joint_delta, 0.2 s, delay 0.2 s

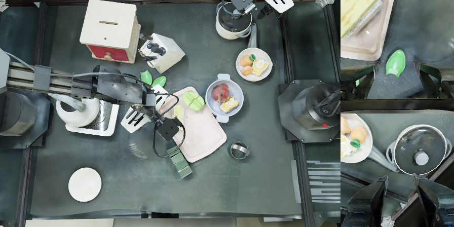R joints -55 -2 20 0 70 -85, 278 -271 140, 2 1 -100, 85 52 2, 36. L joints 0 22 12 0 56 42, 0 59 21, -1 0 -100, -73 68 1, 58. Camera -141 -11 708, 20 -1 -98, -2 -100 1

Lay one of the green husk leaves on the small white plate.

R500500500500500500501 L501507511497481503501
